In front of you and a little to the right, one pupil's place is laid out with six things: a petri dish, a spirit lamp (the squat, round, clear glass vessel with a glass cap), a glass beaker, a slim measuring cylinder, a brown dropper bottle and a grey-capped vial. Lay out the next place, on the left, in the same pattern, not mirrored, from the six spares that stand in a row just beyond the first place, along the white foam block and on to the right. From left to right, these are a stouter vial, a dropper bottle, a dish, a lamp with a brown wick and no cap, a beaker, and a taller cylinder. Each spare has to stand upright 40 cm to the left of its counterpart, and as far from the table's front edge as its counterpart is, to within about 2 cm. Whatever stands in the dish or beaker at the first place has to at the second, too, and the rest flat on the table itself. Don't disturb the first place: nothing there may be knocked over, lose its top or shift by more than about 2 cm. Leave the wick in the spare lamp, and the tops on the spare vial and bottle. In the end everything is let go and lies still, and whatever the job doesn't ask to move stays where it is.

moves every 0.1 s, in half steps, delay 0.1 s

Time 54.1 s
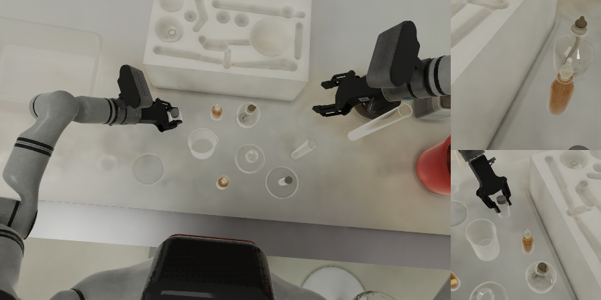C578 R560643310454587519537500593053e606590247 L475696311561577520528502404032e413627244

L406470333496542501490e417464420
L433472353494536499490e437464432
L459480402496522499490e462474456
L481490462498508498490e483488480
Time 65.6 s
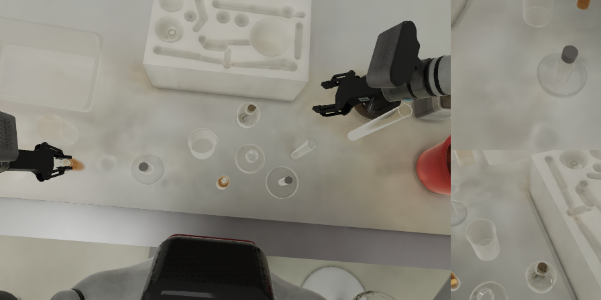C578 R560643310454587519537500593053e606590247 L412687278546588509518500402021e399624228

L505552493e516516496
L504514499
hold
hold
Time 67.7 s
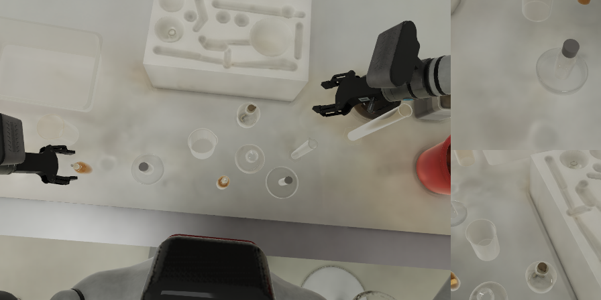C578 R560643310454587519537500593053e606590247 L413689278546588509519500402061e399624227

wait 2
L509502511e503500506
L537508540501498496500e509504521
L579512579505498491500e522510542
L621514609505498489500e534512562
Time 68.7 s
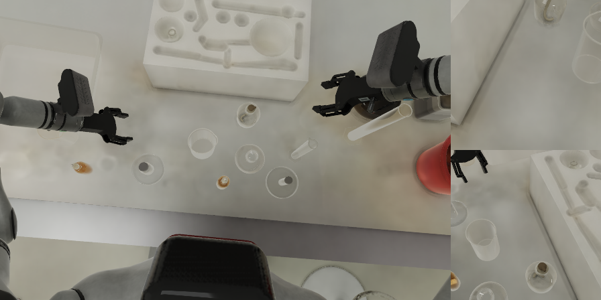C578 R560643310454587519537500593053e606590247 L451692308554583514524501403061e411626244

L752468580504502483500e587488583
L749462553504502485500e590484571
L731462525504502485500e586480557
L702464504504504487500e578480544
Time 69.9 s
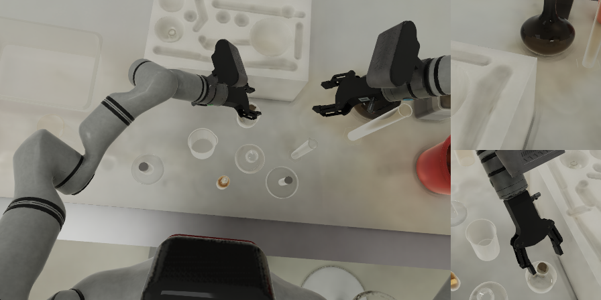C578 R560643310454587519537500593053e606590247 L531680321567572516523500403061e441620267

hold
L502508500e502504498
L502530502500500498500e509508495
L504554501e519510491
L502568498e523512491
L501564494e523510491
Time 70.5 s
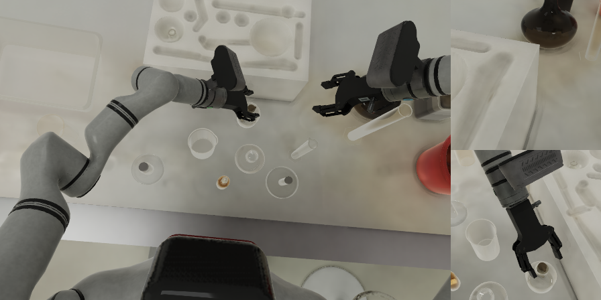C578 R560643310454587519537500593053e606590247 L531688322567572517523501403061e443621266

L501544494e517506494
L503516496e508502497
L504500499
hold
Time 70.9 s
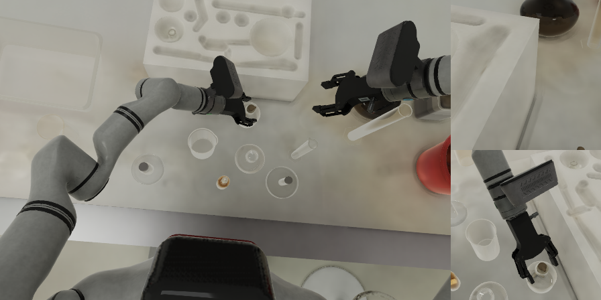C578 R560643310454587519537500593053e606590247 L531695321568572516523500403061e446622265

hold
hold
L500500500500500500460
L500500500500500500460
L500500500500500500462
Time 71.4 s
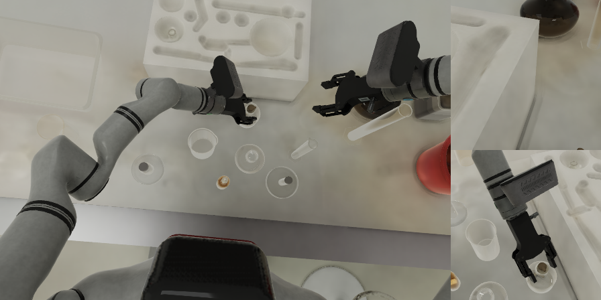C578 R560643310454587519537500593053e606590247 L531695321568572516523500403041e446622265

L498502500500500502480
L496506499500500502486
L496504499500500502486
L496504499500500502486
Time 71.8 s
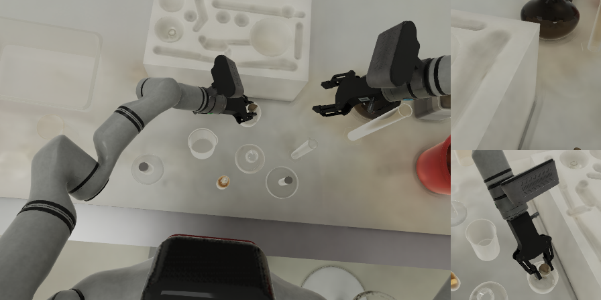C578 R560643310454587519537500593053e606590247 L532695321568571517524500403027e446622265

L496494499
L496482499
L498470500
L505460505
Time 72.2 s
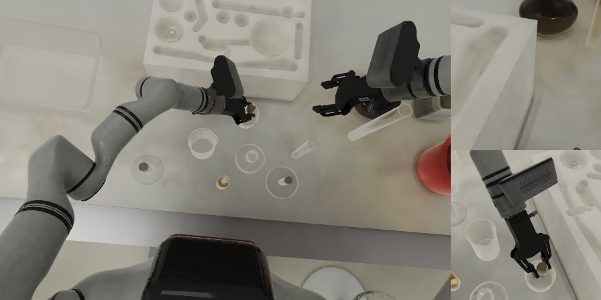C578 R560643310454587519537500593053e606590247 L531694320567573516523500403027e444622265

L507460507
L505462505
L504474503e487488510
L506486503e491490509
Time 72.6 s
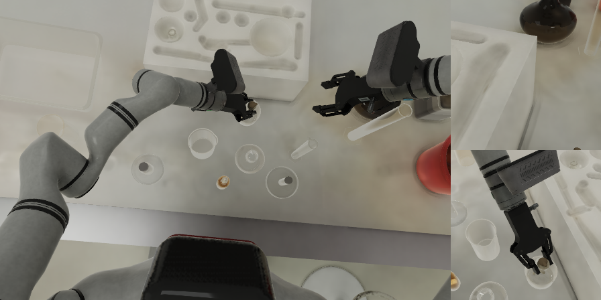C578 R560643310454587519537500593053e606590247 L530688320566573516523500403027e442621266

L507488507
L509484507
L507488505
L508488503
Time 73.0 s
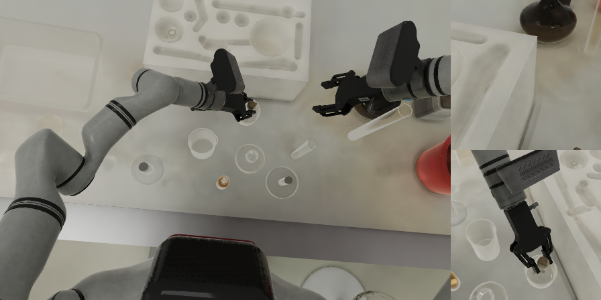C578 R560643310454587519537500593053e606590247 L530688320566573516523500403027e441620267

L506490503
L504494501
L502496502
hold
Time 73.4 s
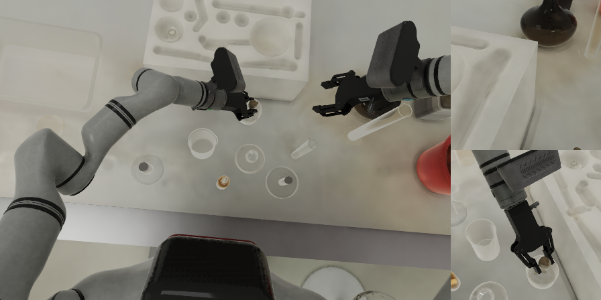C578 R560643310454587519537500593053e606590247 L531687321567572517523500403027e440620267

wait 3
L484500504498498498490e492500499
L441504514496496499490e465502494
L380512522494492501490e428502487
L323514521494488501490e394500473
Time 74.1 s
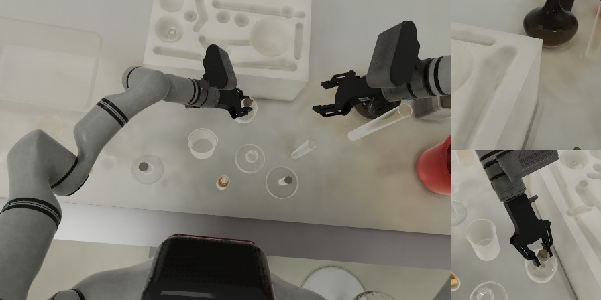C578 R560643310454587519537500593053e606590247 L524686322568571516524499403027e435620265

L281510506494488499490e369494454
L256504483494488499490e358484434
L250494456496490501490e358472414
L259480428500494502490e366460398
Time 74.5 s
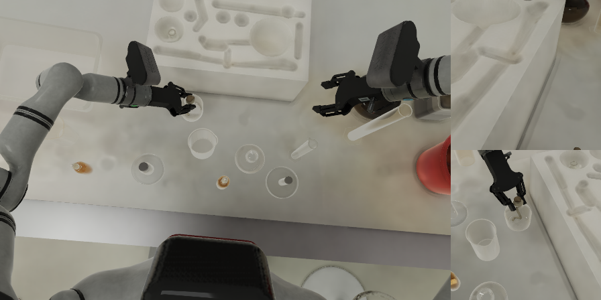C578 R560643310454587519537500593053e606590247 L482686322568571519530496405027e411617256

L282468407e383448392
L319462398501498504490e408440397
L360460403502502504490e432440410
L401466420501504504490e455448431
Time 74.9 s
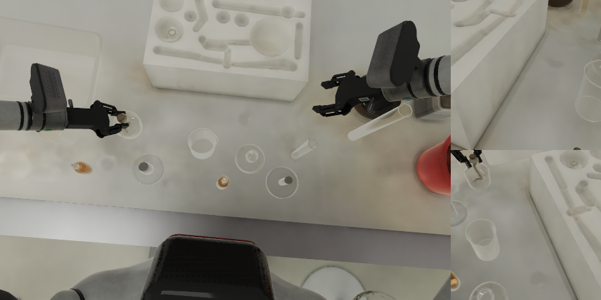C578 R560643310454587519537500593053e606590247 L443679304567571521530499405027e390608237

L441478449e475466459
L477490477e490486481
L495498491
L501500496
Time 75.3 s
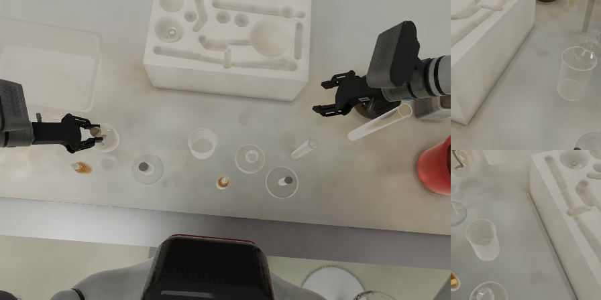C578 R560643310454587519537500593053e606590247 L432675296566572520529500404027e385602229

hold
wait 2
L500512500e502506502
L501540504502500498490e509518511
L502572504e519532520
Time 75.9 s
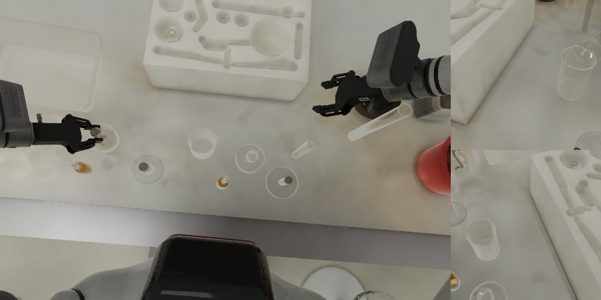C578 R560643310454587519537500593053e606590247 L432677296567572520529500404027e385603230

L504588501e526540527
L508584499e526536527
L508558497498500500490e519526520
L508522499e509512509
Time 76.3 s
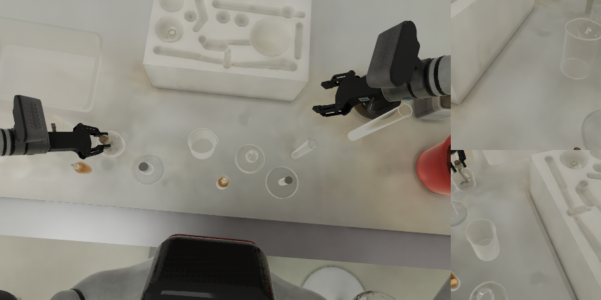C578 R560643310454587519537500593053e606590247 L432693295567572520529500404027e389609234

L504504501
hold
hold
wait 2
L500500500500500500524
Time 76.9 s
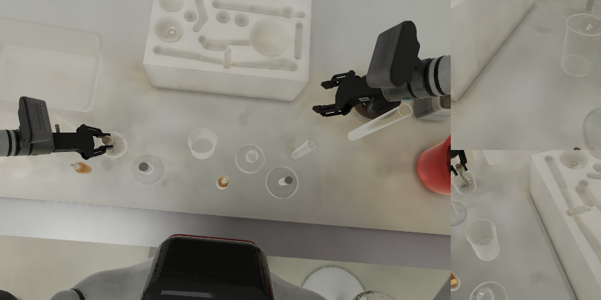C578 R560643310454587519537500593053e606590247 L432695295567572520529500404027e390610235

L500500500500500500524
L500500500500500500518
hold
L500488500
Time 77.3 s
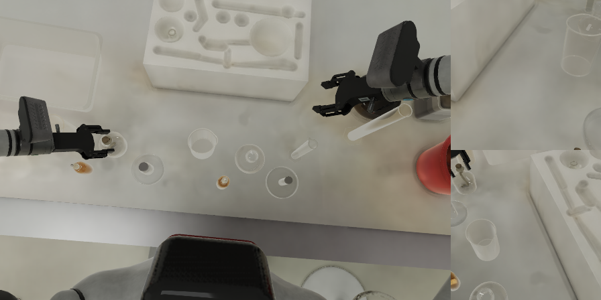C578 R560643310454587519537500593053e606590247 L432695295567572520529500404049e390610235

L500478500
L496472501
L496472499
L496472501
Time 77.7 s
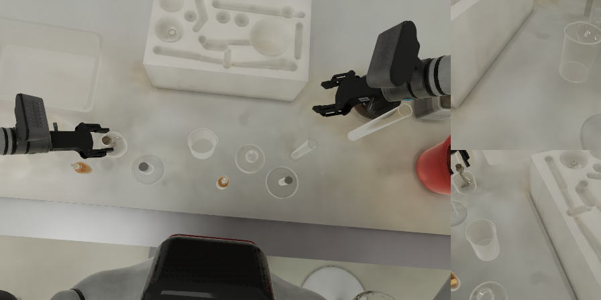C578 R560643310454587519537500593053e606590247 L433690295567572520528500404049e389608233

L494472501
L496470501
L496474499
L496488501
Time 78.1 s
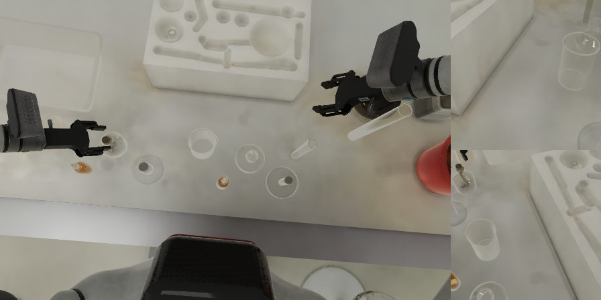C578 R560643310454587519537500593053e606590247 L433685295567572520529500404049e387605232

L496498501
hold
hold
L496490497500496500500e497498490
L485470492500490498500e490492469
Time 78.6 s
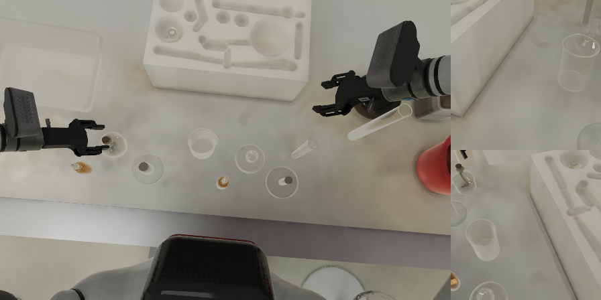C578 R560643310454587519537500593053e606590247 L433683295567572520529500404049e386603230

L468450486500484498500e485488447
L455440478498482500500e486484435
L454446474499484504500e488482439
L465468478499490504500e492484457
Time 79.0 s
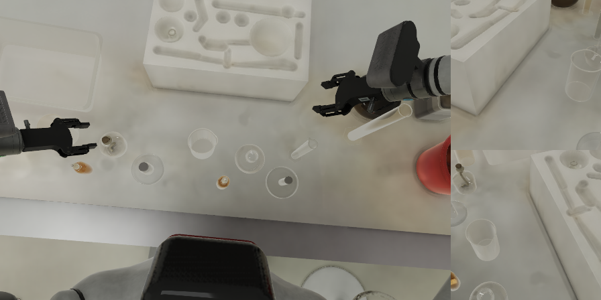C578 R560643310454587519537500593053e606590247 L427672294565571528540500408049e384601222

L482490486e497492480
L495498495
hold
hold
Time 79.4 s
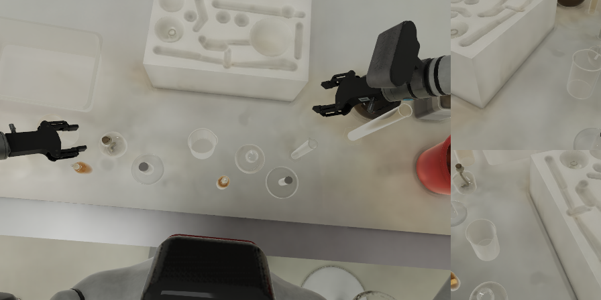C578 R560643310454587519537500593053e606590247 L424670292563572529543500409049e383600217

hold
R508500503500504502500e501502496
R531496506501510508500e508508485
R564496510504518516500e518518469
R600498507507526519500e526524452
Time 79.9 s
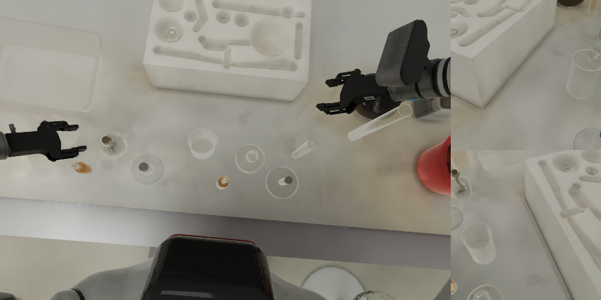C578 R564642312451584522541500591053e607591244 L424670291563572529542500409049e383600217

R627500498509534521500e531526440
R647504485511540521500e531528429
R657508468513542521500e526526424
R657510451512540519500e523520424
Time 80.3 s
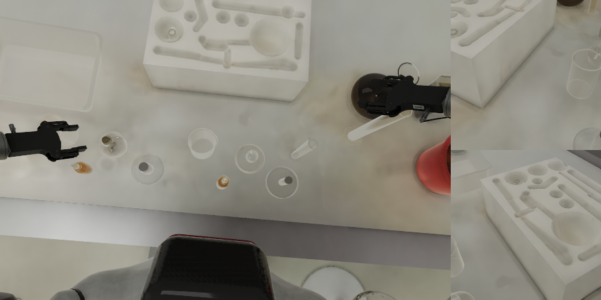C578 R590641312446573542561500579053e613596233 L424670291563572529542500409049e383600217

R643510439512538517500e517514429
R621506440512534513500e514510438
R592506446507526507500e508506451
R554504465504516503500e504500471
